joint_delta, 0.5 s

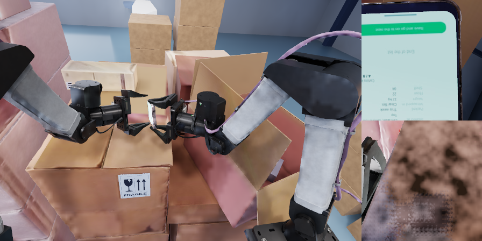R joints 35 110 38 64 -23 93, 347 13 153, 52 84 -12, -15 -4 -99, 88. L joints -21 112 46 52 42 -106, 393 38 139, 43 -88 -19, 47 4 88, 89. Camera -117 33 520, 75 -18 -64, -16 -98 8

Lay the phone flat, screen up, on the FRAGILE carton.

R500500500500500500460 L500507502492490500501
